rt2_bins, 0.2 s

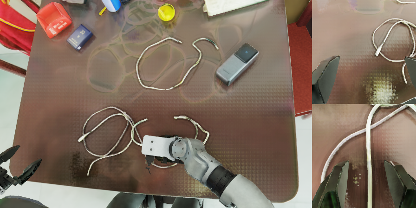R 209 -54 19, 2 65 -76, 100 -6 -2, 41. L 153 282 163, 76 -30 -58, -35 -94 4, 82. Camera 179 -209 727, 23 23 -95, 9 -97 -22

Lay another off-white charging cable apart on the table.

0 128 128 125 128 128 128 144 128 128 128 128 128 128 0
